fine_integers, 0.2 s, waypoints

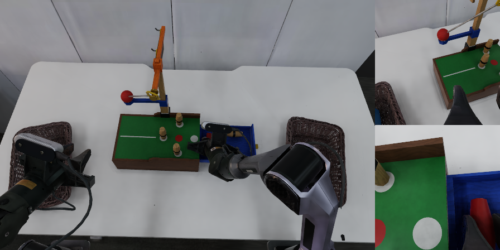R 367 -98 65, 69 9 -72, -4 -99 -16, 22. L 220 232 320, 80 -27 -53, -32 -95 0, 37. Camera -20 -15 884, 48 -1 -88, -1 -100 1
36703,-9826,6482,-27903,1508,-11131,2242,21966,23159,31976,25843,-4284,14335,3722

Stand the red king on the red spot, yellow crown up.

36346,-9743,10054,-27450,2279,-10703,0,21966,23159,31982,25843,-4284,14337,3764
